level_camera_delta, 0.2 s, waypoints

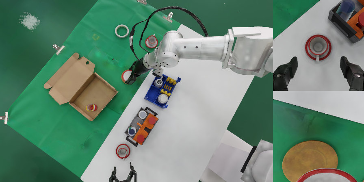R -47 811 218, -47 88 -5, -27 -19 -94, 85. L -66 758 -278, -11 87 49, 97 0 23, 75. Camera 886, 0 99 15, 100 0 0

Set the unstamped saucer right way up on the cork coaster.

R497511506513487502486 L500500500500500500502
